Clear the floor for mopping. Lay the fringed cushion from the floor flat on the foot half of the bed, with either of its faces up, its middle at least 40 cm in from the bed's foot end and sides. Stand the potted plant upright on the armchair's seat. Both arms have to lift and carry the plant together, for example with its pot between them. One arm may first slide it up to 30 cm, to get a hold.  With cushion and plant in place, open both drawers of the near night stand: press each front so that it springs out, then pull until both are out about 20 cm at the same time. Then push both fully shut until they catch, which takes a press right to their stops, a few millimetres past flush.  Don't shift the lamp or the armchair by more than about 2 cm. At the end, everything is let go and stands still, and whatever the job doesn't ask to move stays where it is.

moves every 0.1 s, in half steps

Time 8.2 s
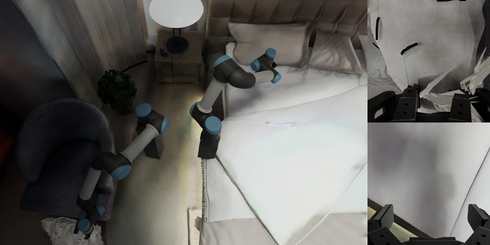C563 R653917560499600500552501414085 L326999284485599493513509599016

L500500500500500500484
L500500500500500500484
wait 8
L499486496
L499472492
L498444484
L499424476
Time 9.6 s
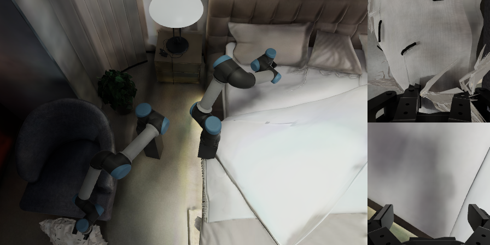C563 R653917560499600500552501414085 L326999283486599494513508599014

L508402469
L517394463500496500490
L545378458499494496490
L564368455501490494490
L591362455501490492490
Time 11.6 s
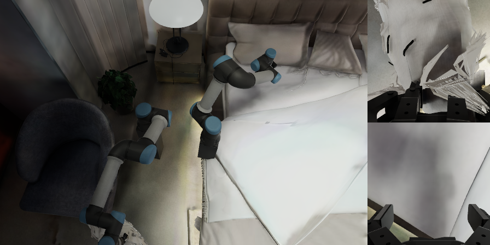C563 R653917560499600500552501414085 L413905260506600504562493578012

L615392488502566498490
L614398494502568498490
L613404503501568496490
L614406507501568496490
L619410514501566494490
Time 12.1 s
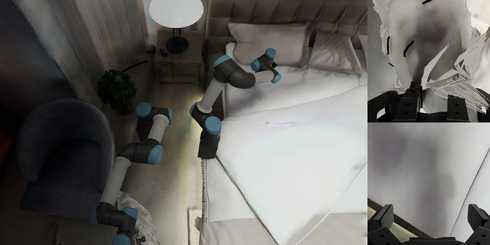C563 R653917560499600500552501414085 L438882260510600502594490534012

L622410518501566494490
L629414527501564492490
L634412532499564490490
L639416542496558486490
L642414547494554485490
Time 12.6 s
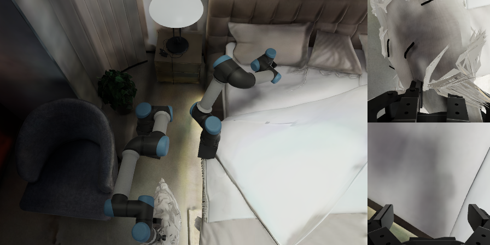C563 R653917560499600500552501414085 L467865267516599496597483485012

L644416551494544483490
L645420553493538481490
L645422555493528479490
L645422557491524477490
L645424557491516477490
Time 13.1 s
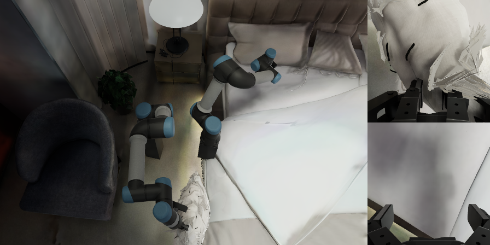C563 R653917560499600500552501414085 L498849279529595486586468461012

L645424559489514477490
L647424555489508477490
L647424555489504477490
L648424552491500479490
L648426552491498481490
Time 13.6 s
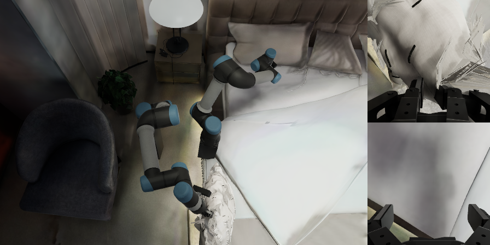C563 R653917560499600500552501414085 L531834291543588478578452459012

L650428550492498483490
L652434548494496485490
L656442547494498489490
L656450549497498490490
L657466553495500493490
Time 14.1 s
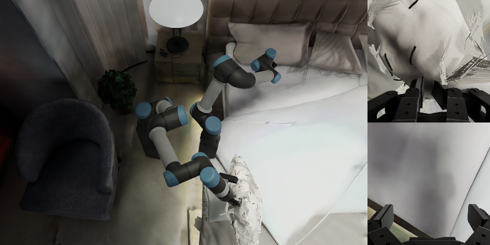C563 R653917560499600500552501414085 L565821302550583475574444462012

L657478557497500492490
L654500566495500493490
L651514570495500493490
L640532580495500491490
L635538585492500489490
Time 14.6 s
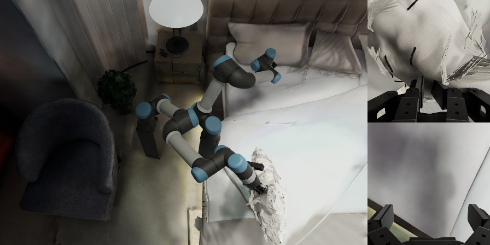C563 R653917560499600500552501414085 L598825316554579472570439463012

L624556592492500487490
L618556595488500484490
L608566596487498480490
L604568597487496476490
L596570596486494472490
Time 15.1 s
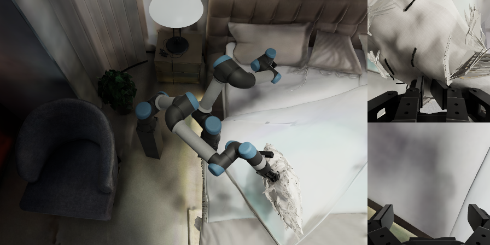C563 R653917560499600500552501414085 L623843337564569467562427469012

L592570594486494470490
L582568596485492466490
L578568594487490465490
L570576595487486463490
L568588596487486465490
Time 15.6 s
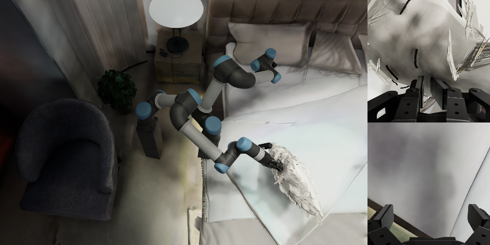C563 R653917560499600500552501414085 L640861357582546465542411482012

L561598593485484466490
L556604587487486467490
L545606566491488477490
L541602549494492485490
L532590526497494496490
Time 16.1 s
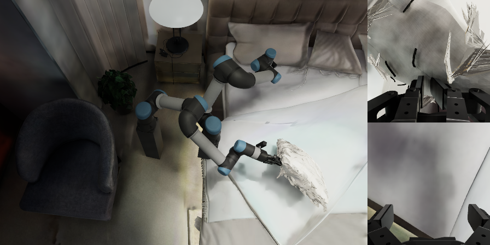C563 R653917560499600500552501414085 L651885371591527469526404492012

L526580517500496502490
L519572509503498510490
L519572509504498512490
L519570509504498512490
L520576511504498512490
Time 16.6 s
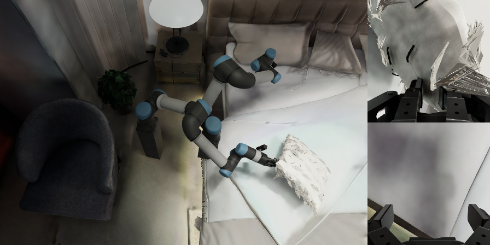C563 R653917560499600500552501414085 L655902372589535471533406490013

L518578512504498512490
L518578512504498514490
L518578512506498513490
L520578511506498513490
L515566510503498510490
